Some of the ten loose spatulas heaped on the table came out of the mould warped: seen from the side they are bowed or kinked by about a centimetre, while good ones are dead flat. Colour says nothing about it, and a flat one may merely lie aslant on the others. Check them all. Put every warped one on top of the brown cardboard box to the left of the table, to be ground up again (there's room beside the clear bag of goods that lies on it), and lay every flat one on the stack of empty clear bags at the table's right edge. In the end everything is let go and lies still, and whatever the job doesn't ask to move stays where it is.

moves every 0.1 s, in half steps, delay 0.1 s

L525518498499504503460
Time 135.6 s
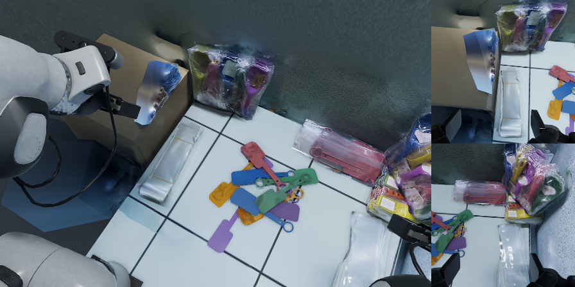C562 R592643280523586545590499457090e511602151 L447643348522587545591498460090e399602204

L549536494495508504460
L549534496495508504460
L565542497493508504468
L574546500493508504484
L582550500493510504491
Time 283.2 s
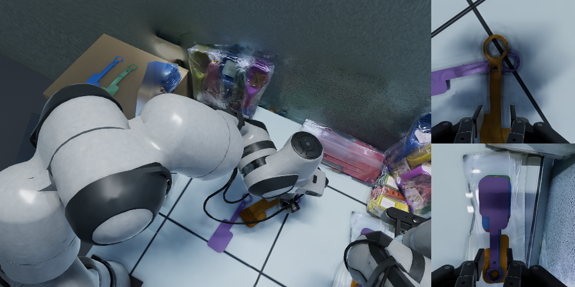C562 R604716273506600499592495461033e545574202 L546733322500600499548499412038e462590289

R503504503
R503504503
R503504503
R503504503
R503504503
R501504504
R501504502
hold
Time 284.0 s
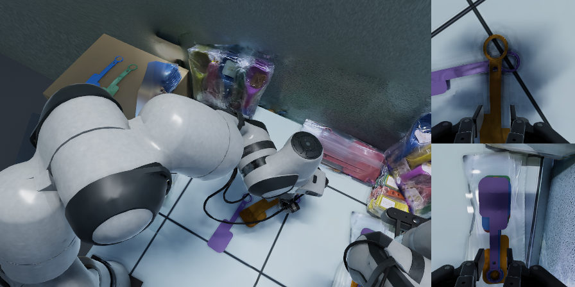C562 R604716273506600500592494461033e545574202 L546733322500600499548499412038e462590289

hold
hold
hold
hold
hold
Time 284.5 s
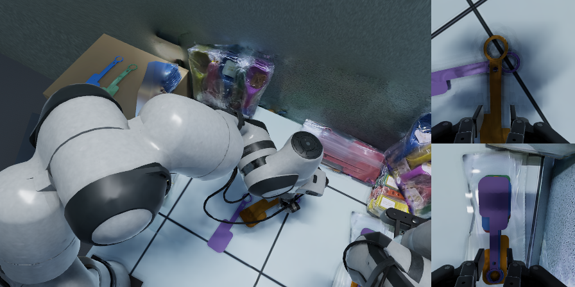C562 R604717273506600500592494461033e545574203 L546733322500600499548499412038e462590289

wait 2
L500506500
L501510502
L503514503
L503520503
L503526503
L506528504
L506532504
L508534506
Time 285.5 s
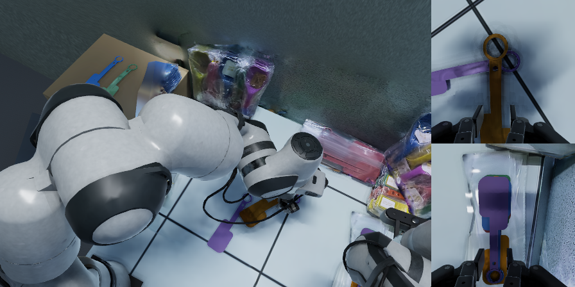C562 R604717273506600500592494461033e546574203 L545734322500600499547499412038e462590290

L506534506
L508532506
L508530506
L508528506
L509526508
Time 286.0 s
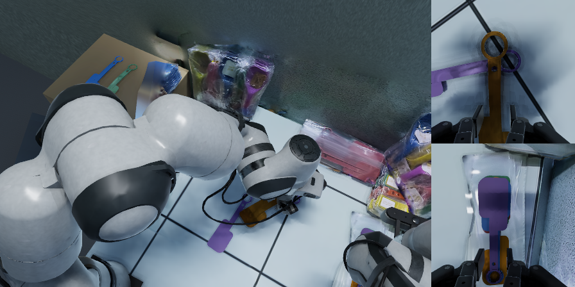C562 R604717274506600500592494461033e546574203 L545736322500600499547499412038e463591291

L509526508
L509526508
L510528505
L510528505
L510528505
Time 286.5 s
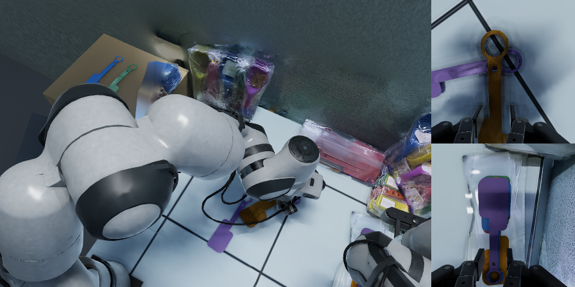C562 R604717274506600500592494461033e546574203 L545738322500600499547499412038e464592291

L511528507
L511528507
L511528507
L511528507
L511528507
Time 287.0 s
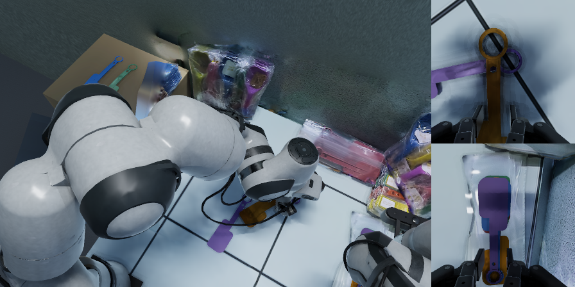C562 R604717274506600500592494461033e546574203 L545739322500600499547499412038e464593292

L511530509
L511530509
L511534509
L500500500500500500500
hold
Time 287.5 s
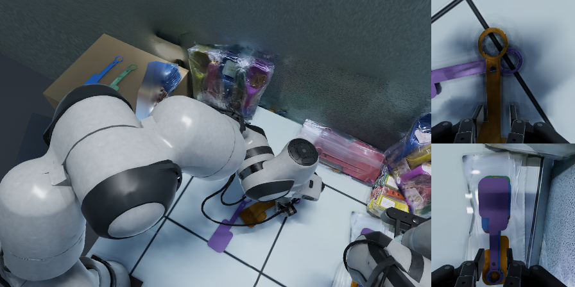C562 R604717274506600500592494461033e546574203 L545739322500600499547499412038e465593292

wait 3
L500498500
L500498500500500500462
L500498500500500500462
L498498501500500500464
L497502499498500501481
L497502499498500501484
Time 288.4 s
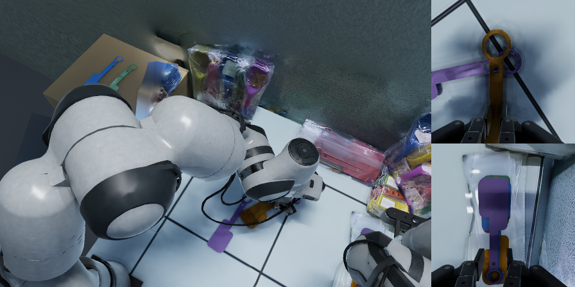C562 R604717273506600500592494461033e546574203 L545739322500600499547500412016e464593291

L498502501498500501484
L498502501498500501484
hold
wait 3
L497492499
L497480499
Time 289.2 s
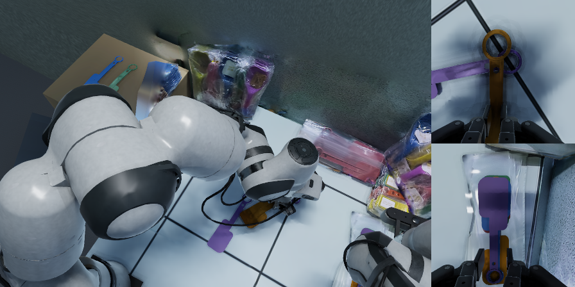C562 R604717273506600500592494461033e546574203 L545739322500600499547499412016e464592291

L498448501
L501414502
L503384501
L504366501
L504370499
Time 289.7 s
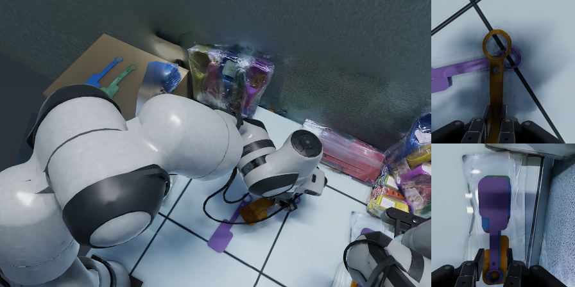C562 R604717274506600500592494461033e546574203 L544727322499600498547499412016e460588287

L502384499
L503424501
L503460501
L504488501
L504502501
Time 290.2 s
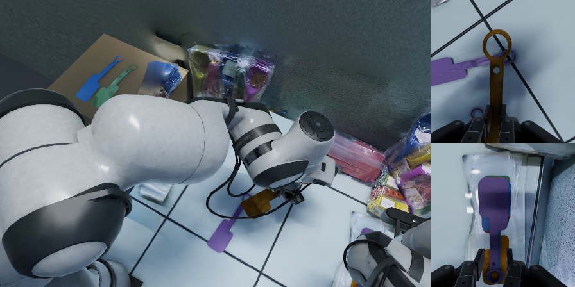C562 R604717274506600500592494461033e546574203 L544712322499600499547500412016e453582280

L504504501
L507502502
L507502502
L507502502
L507502502
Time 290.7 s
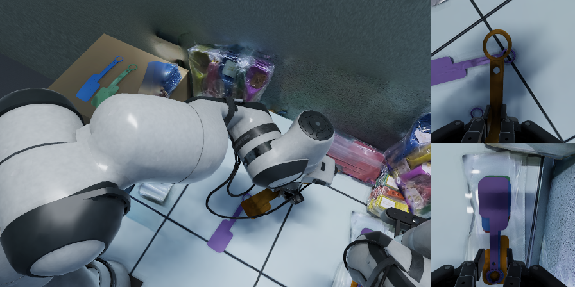C562 R604717274506600500592494461033e546574203 L544712322499600499547499412016e452582281

L507502502
L507502502
L508500504
L508500504
L506500504
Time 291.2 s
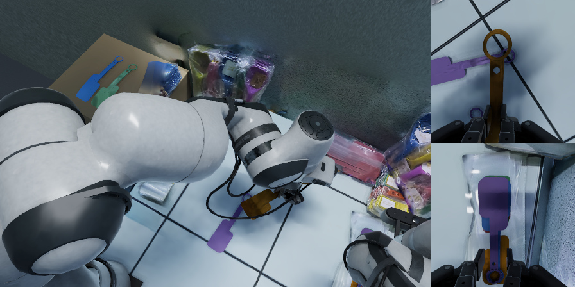C562 R604717274506600500592494461033e546574203 L545713322500600498547499412016e453583281

L503500503
hold
hold
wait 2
R489502504500500500506 L476486517502496499490
R476504510500500500506 L453474531502494499490
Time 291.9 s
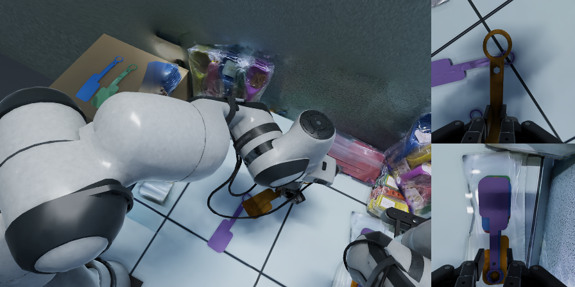C562 R604717274506600500592494461033e545574203 L545713322500600498547499412016e452583281

R478504510500500500506 L453474531503494501490
R470506510 L436462536501492502490
R465510510501504502500 L420454533501490502490
R459512510 L412448532499490503490
R453514510501506502500 L402444535501490502490
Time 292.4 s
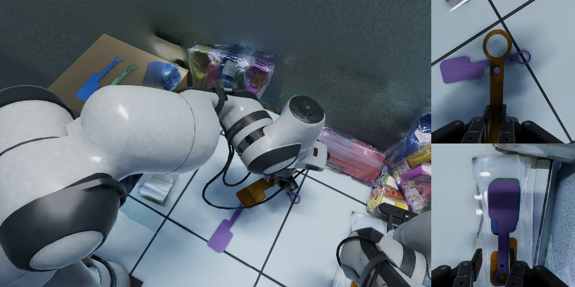C562 R599717277505600500592495462038e545574203 L538709331500600499551499414016e449581281

R448516509500506500500 L398442534501490502490
R448516509502506499500 L401444531501488502490
R447516512502506499500 L400446529498488501490
R449516513502506499500 L402448529498488501490
R452514514504506499500 L404450528498488501490
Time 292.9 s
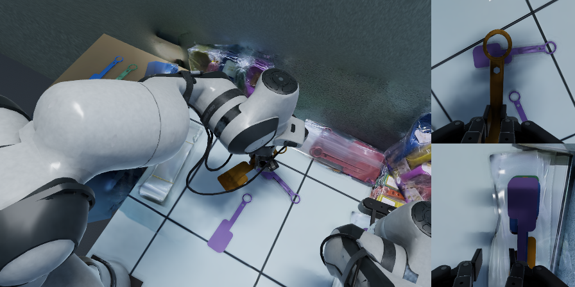C562 R591719280504600498591495460038e544574204 L524701341499600499556499417016e441578276

R452516514504506499500 L405450530498488501490
R450516515504506501500 L406450528498488501490
R452518514504506501500 L410450526498490501490
R453518516504506501500 L410450526498490501490
R453518516506506498500 L412450526498488501490
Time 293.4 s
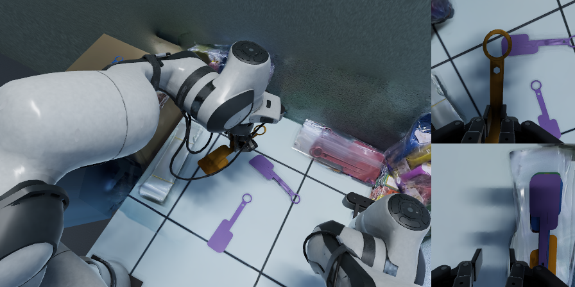C562 R582720283503600498591496458038e543574206 L509693350498600498561500421016e436576272

R455520515506504498500 L413450525498488501490
R453520516506504498500 L414450527497488499490
R453520516504506499500 L413448529497488499490
R455518515504506499500 L417448528497490499490
R455518515504506499500 L417448530497488499490
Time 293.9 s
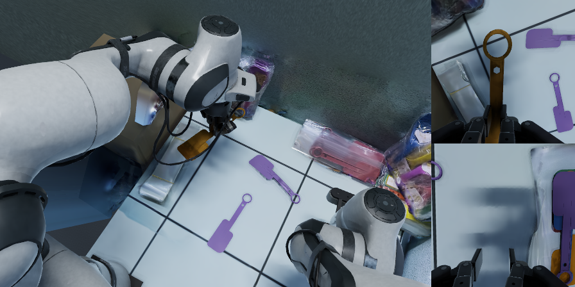C562 R573722287503600498590496457038e543574208 L495686359498600498566500425016e431575269

R455518517506506500500 L420448531498488501490
R458516518506506500500 L422450533498490501490
R458516518504506501500 L419456536498490501490
R456516519504506499500 L414462539498490501490
R458516520504506499500 L414468539498490501490
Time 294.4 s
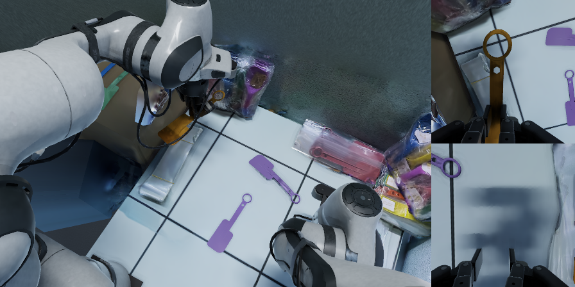C562 R564723289503600498589497455038e542574210 L482679368499600497571499429016e428575269

R457516523504506499500 L410476541499490503490
R458516525504506501500 L411482543497490503490
R458516527504506501500 L413486542497490505490
R459516529504506501500 L410492547497490505490
R459516529504506501500 L412496551497490505490
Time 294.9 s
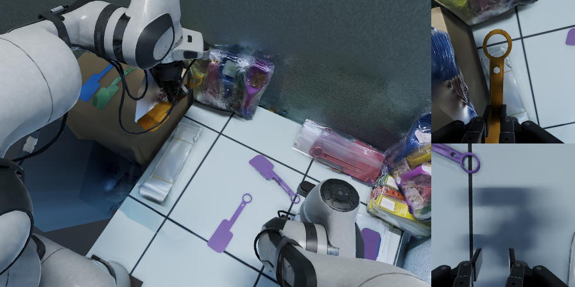C562 R554725293502600498588497453038e541575214 L465676377500600497576498435016e426575271

R459516529504506501500 L414500552497490505490
R459516529504506499500 L413500555496490506490
R459516529504506499500 L411500555496492506490
R459514529504506501500 L413498555496492506490
R459514529504506501500 L413498555496492506490
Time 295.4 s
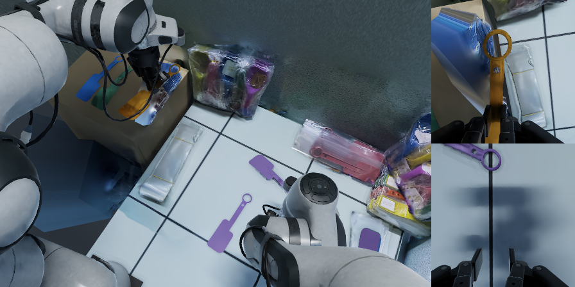C562 R546727296502600498588497452038e540575218 L451676386500600496579498439016e426576276

R459516529504506501500 L413498555496490506490
R458516527504506501500 L414498552496490506490
R456516527504506501500 L413496555496490506490
R456516527504506501500 L413496555496490506490
R459514529504506501500 L415496554497490505490
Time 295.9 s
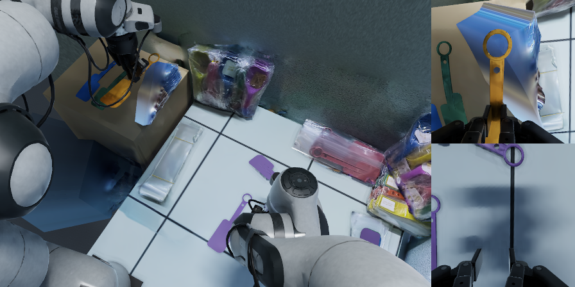C562 R537729300501600498587498450038e539576223 L435676397499600496584499445016e426578284

R459514529506506500500 L415496554497490505490
R460516530506506500500 L415498554495490504490
R459516529504506501500 L418498551495490504490
R459516529504504501500 L417498555495494504490
R460516530504504501500 L420498557496496501490
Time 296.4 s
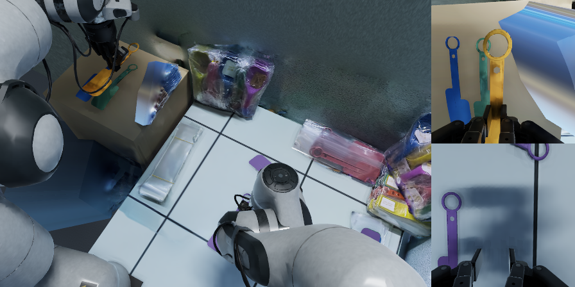C562 R529730303500600498586499448038e538577227 L421677406497600495586500449016e425581292

R462516530504504501500 L422498556
R463518529504504499500 L424508555
R463518529506504498500 L426516555
R465518529506504498500 L431524553
R471516527506504498500 L436538549
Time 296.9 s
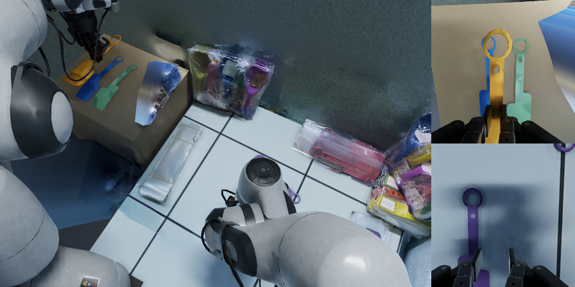C562 R520732306500600498585499447038e537579232 L405679416496600495586501450016e423586302

R475516525 L442550547
R479514526 L447556543
R485514524506500498500 L455560541
R490512520506500498500 L463558536
R494510519506500498500 L470550531
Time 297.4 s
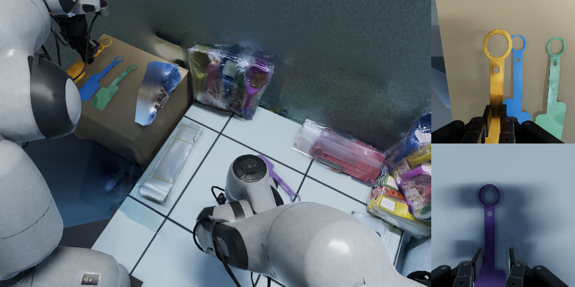C562 R514734308499600497584499446038e536580236 L395692422496600493586500450016e421593312

R497508516506500498500 L479540526
R499508515506500498500 L484528522
R503506514506500498500 L489520516
R504506513506500498500 L492516513
R506504513508500497500 L495514510
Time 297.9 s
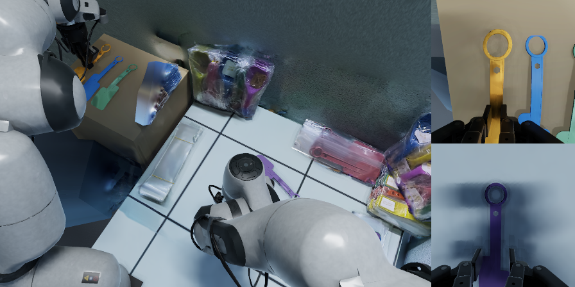C562 R513735309499600497584499446038e536581237 L392698425496600493586500450016e420597316

R508504510508500497500 L497512509
R508504510506500498500 L496512508
R507504508506502498500 L498514507
R508504506 L498510507
R509504503 L497506505
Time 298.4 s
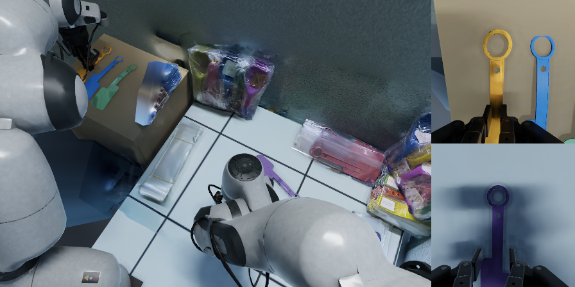C562 R513735310500600499584500446038e536581238 L392701425496600493586500450016e420598318

R509502501 L499500504
R510500499 L499500504
R509500497 L499500504
R508498497 L499500504
R505498496 L499500504
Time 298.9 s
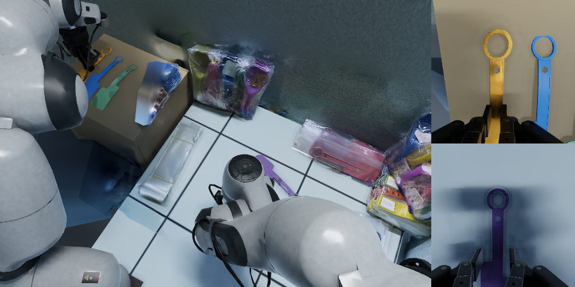C562 R514736311500600500584500445038e536581238 L392701425497600493586500450016e420598318

R503498497
hold
hold
hold
hold
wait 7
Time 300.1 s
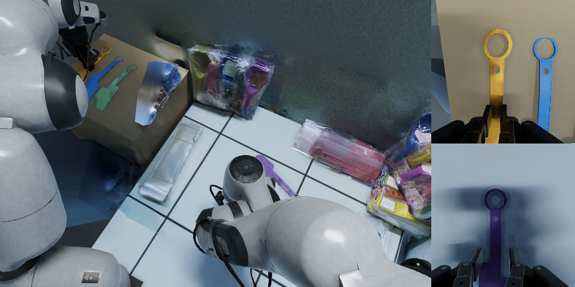C562 R514736310500600500583500445038e536581238 L392701426497600494587499450016e420598318

hold
hold
hold
hold
hold
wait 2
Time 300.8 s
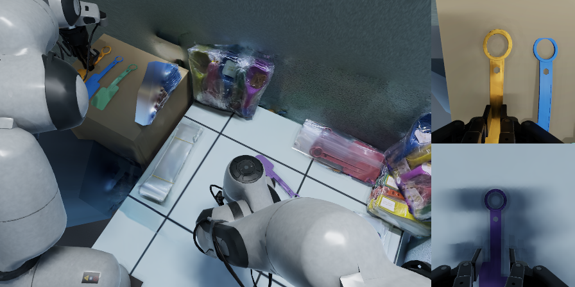C562 R514735310500600500584500445038e536581238 L392701426497600494587500450016e420598318

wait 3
R499506503 L499498498500498500518
R497512505 L499498498500498500518
R497512505 L499500498500498500518
R497516505 L501500497500498500508
R497522505
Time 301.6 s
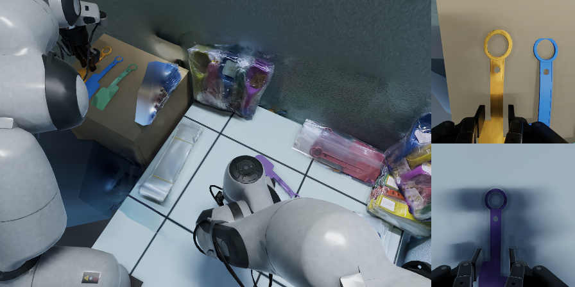C562 R514735310500600500584500446038e536581238 L392701426497600494587500450034e420598318

R497524505
R496528508
R496530508
R496532508
R496532508
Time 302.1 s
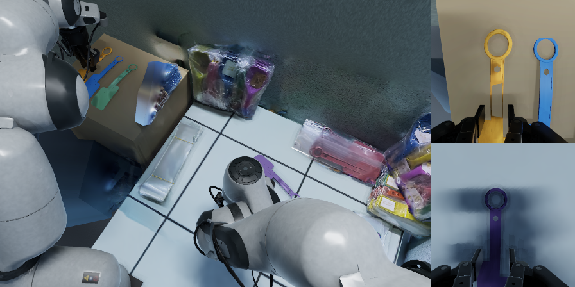C562 R514736310500600501585500447038e536581238 L392701426497600494587500450034e420598318

R497532509
R499532509
R499532509
R499532509
R497532509
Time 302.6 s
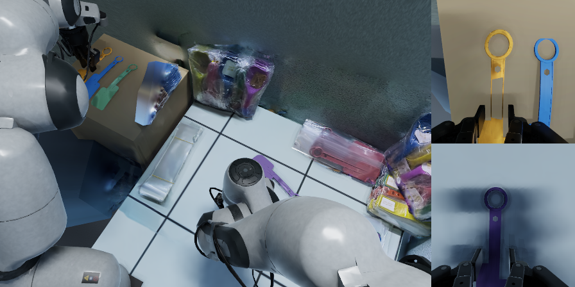C562 R514737310500600500585500447038e537582240 L392701426497600494587500451034e420598318

R497532509
R497534509
R495534510
R495534510
R495534510
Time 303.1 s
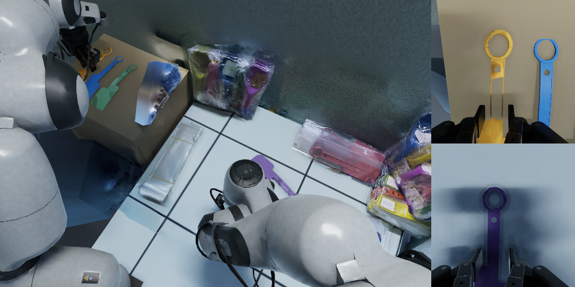C562 R515739310500600500585500447038e537583241 L392701426497600494587500451034e420598318

R495534510
R495534510
R500500500500500500500 L500500500
hold
hold
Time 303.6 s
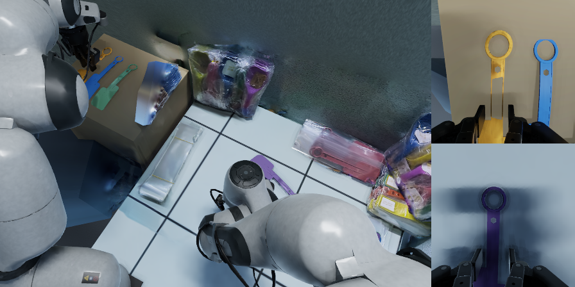C562 R515740310500600501585500448038e537583241 L392701426497600494587500451034e420598318

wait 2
R500498500
R500498500500500500462
R500498500500500500462
R500498500500500500464
R499502498500502500481
R499502498498502501486
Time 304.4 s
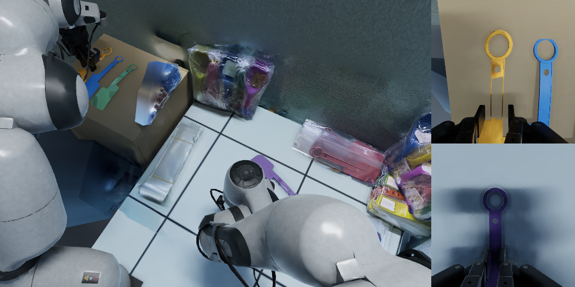C562 R515739310500600501585500448014e537583241 L392701426497600494587500451034e420598318

R499502498500502500486
R499502498500502500486
hold
hold
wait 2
R497494499 L500490500
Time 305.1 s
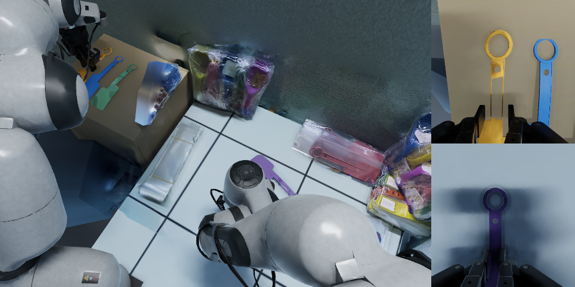C562 R515739310500600501585500447014e537582241 L392701426497600494587500451034e420598318

R497488499 L500482500
R497468499 L500452500
R497446499 L500426500
R497428499 L500402500
R497414499 L497388503
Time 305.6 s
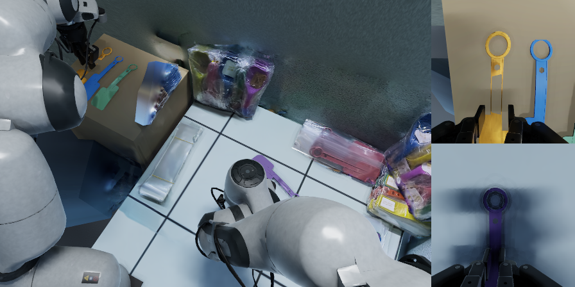C562 R515734310500600501584501446014e536581236 L393692426498600494587499451034e420596316

R499416496 L495394504
R501422496 L493408504
R501448496 L493442504
R501468496 L491470505
R501486496 L491492505
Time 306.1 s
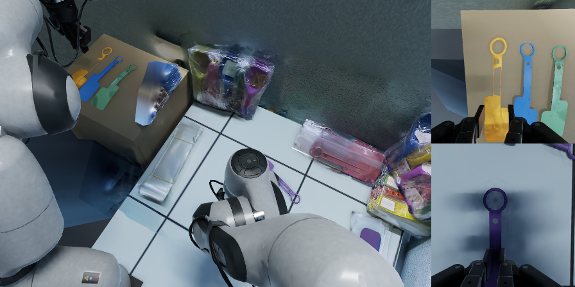C562 R515724310500600502584501446014e536577227 L393679426499600495587498451034e420593313

R499494496 L489500504
R499496498 L489500504
R498494501 L489500504
R499494503 L489500506
R501494504 L490500508
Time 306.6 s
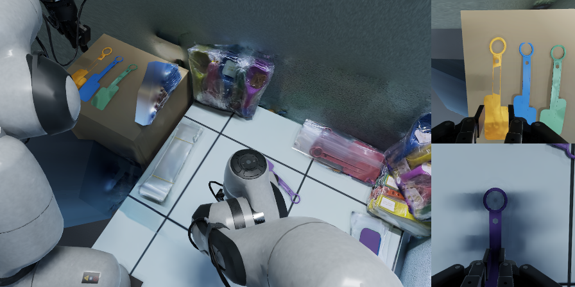C562 R514724309500600501585500447014e536577226 L393678425499600495587499451034e420594313

R504494505 L492500507
R503494508 L494502506
R500496506 L497502503
R497498505
R497500503
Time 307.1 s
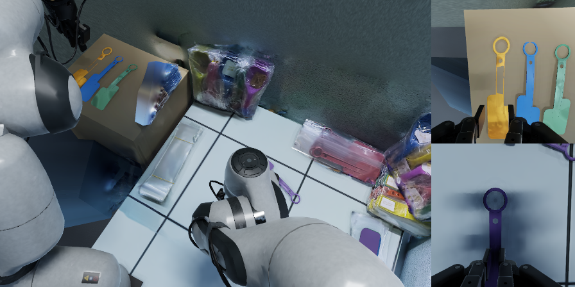C562 R515723310500600501585500447014e536577225 L392679426497600494587500451034e420594314

hold
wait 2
R527502491498498501490 L527498485500494500505
R555502481498496501490 L553498469502488499505
R556502483 L553498469502490499500
R574500475 L571498455502490499500
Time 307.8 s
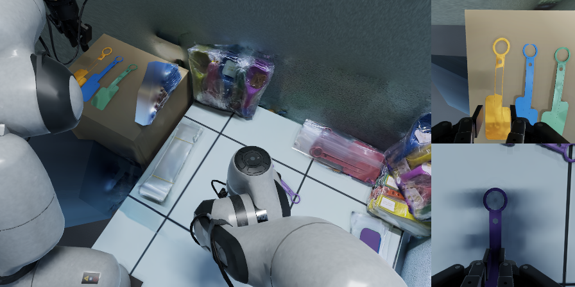C562 R518723309499600500586500448014e536577225 L395679426497600493589500455039e421594313

R581498466502496499490 L581496447502488499500
R588498460 L586498442504486499500
R597496455504494501490 L595498436506486498500
R599496454504494501490 L596500434506484498500
R597496457504496501490 L593500433506484498500
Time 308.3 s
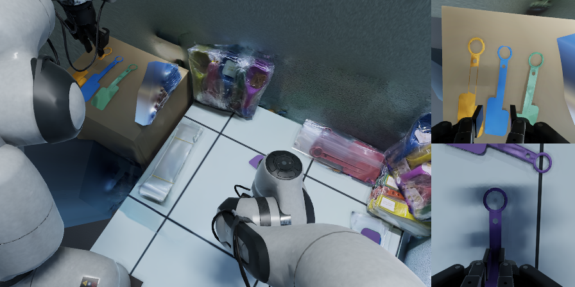C562 R533723305498600499587501451014e539576221 L409678419497600493593500464039e425589307

R596496459506496500490 L593500431506484498500
R594496460506496500490 L593500431506484500500
R590498461506496500490 L591500433506486500500
R592498460506496500490 L593502433506486498500
R592498460506494498490 L593502433506484498500
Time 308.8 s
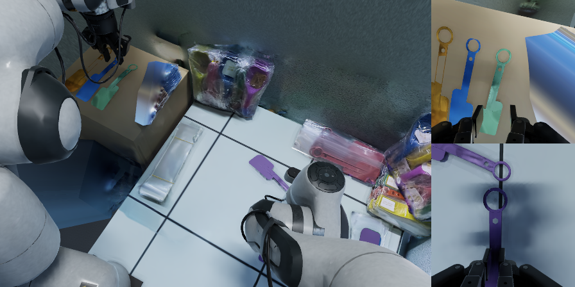C562 R550723299497600499589502454014e541575216 L425678410497600493597501475039e427584298

R590498461506494498490 L590502434506484498500
R593498462506494498490 L588502435506484498500
R594498460506494498490 L590502434506484500500
R594498460504494499490 L588500435506484500500
R594498460503494497490 L590500434506484500500
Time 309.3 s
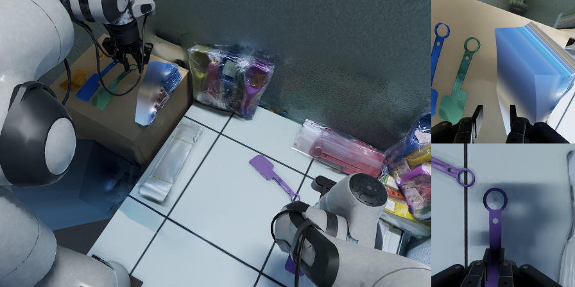C562 R567723294496600500590504456014e544575214 L441678402498600493599501486039e429580291

R595498457503494497490 L590500434506484498500
R592498459503494497490 L586502435506486498500
R593498458501492497490 L584504436506486498500
R596498459501492496490 L586506435506484498500
R595498462501492496490 L584508436506484498500
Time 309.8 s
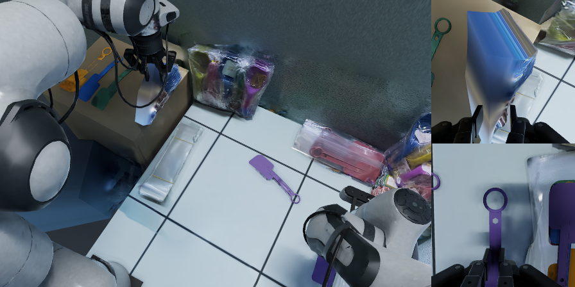C562 R583723287495600501591505459014e546575212 L457678393498600494600502497039e430578285

R592500467499494496490 L584516436506484498500
R588502468 L584524436506484498500
R583506472 L580530437506484498500
R576516474496498495490 L578538438506484498500
R570528476494498496490 L577544440506484498500
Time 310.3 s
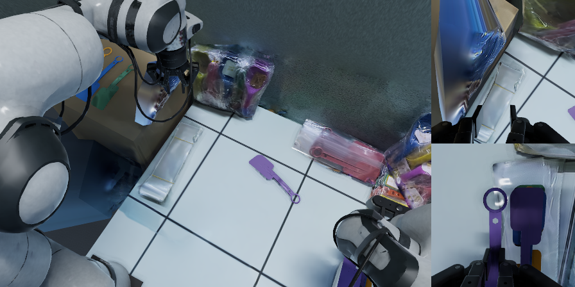C562 R597721283495600504591506460014e549575212 L473682385498600494600503508039e432578282

R564538478494498496490 L573546442506484498500
R556546483494498496490 L573548442505484496500
R547552488494498496490 L574550443505484496500
R538554494496498495490 L573550446505484496500
R531550498 L576554445505482496500
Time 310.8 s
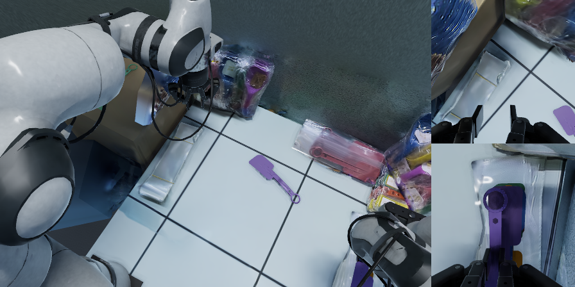C562 R603725279495600502592506461014e552576215 L486690377498600496598503519039e435578282

R525544500 L579556446503482497500
R523538501 L578558449503482497500
R522530501 L578560450503482497500
R520524502 L578560450503482497500
R518520502 L574560452503482497500
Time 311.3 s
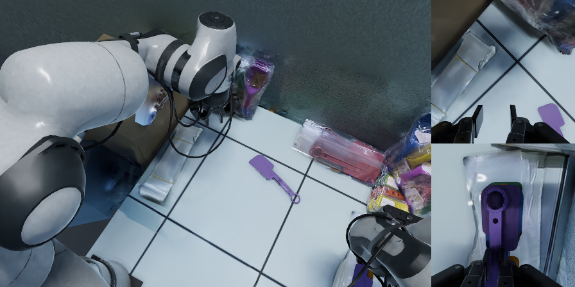C562 R604729279495600501592505461014e554577220 L500699369498600497595502531039e439579283

R518518502501500496519 L574560452501484497500
R515516501499500496519 L574558452501482497500
R510514499499500498519 L573556452503484497500
R506502500499500498508 L575556454503482497500
R501490502 L577556453503482497500
